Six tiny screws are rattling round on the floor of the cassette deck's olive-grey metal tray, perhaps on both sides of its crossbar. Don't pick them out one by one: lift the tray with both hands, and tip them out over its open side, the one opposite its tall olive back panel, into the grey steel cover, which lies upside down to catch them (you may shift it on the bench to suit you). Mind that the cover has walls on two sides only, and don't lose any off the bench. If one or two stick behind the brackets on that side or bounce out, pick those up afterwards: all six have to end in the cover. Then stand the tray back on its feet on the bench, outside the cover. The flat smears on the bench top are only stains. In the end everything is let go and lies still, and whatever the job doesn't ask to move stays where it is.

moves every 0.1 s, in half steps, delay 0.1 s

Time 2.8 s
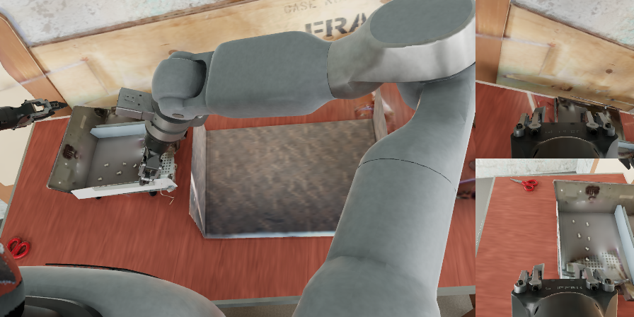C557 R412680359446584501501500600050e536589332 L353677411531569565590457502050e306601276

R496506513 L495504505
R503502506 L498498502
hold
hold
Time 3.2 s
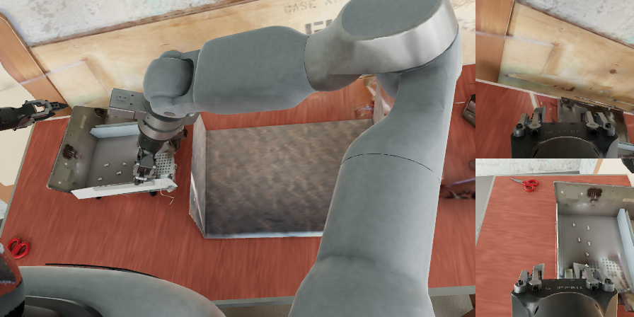C557 R410681360446584500499499600050e530587334 L352679412531569565590457503050e307606277

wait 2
R492522499500500500493 L510524511500500500493
R483544496500502500493 L523550519500500500493
R481558493500502500488 L529564520498500498488
R479556495498500500491e467518511 L526556525500500500491e520548529
R480550499500500500488e465514509 L522550525500500500488e516530530
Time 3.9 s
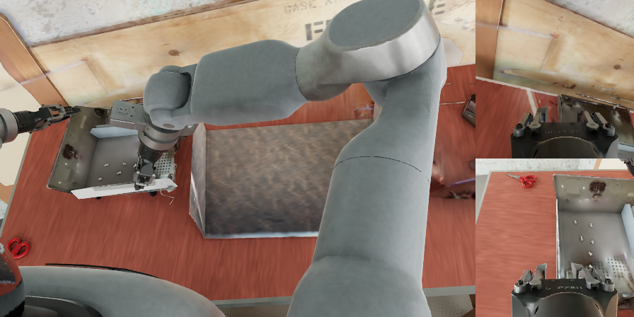C557 R407689360446584500500500600040e527591336 L357688415531569565590457503040e311618280

R484546504502500498492 L519550521498500500492
R492528499500500500465 L510530513500500498465
R496510501500500500468 L500510502500500500468
R500502502500500500480 L496500501500498500480
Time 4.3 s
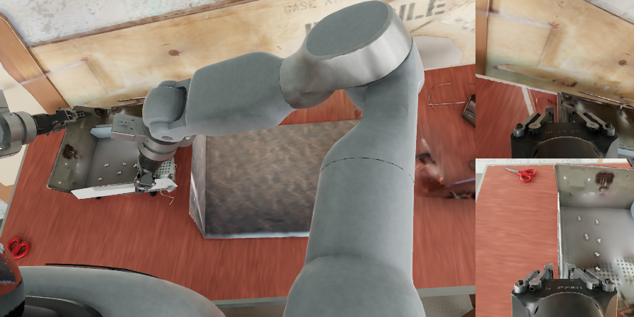C557 R404696359447585500500500600014e522594337 L361696419531570565590457502011e314624284

R500500500500500500493
R500500500500500500493
R500500500500500500493
R500492500 L500488500500500502498
R502484500502500502493 L502478500
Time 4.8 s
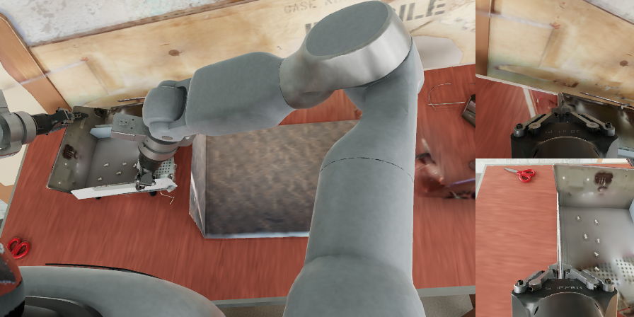C557 R404696360447585501500500600007e522594337 L360696418530570565591458503003e314623284

R502470500503500506493 L504458499505500503498e484456502
R502456502503500508493 L505438503507500503498e480446501
R501448508505500507493 L506422511509502505498
R501448508505500507493 L508420513509502505498
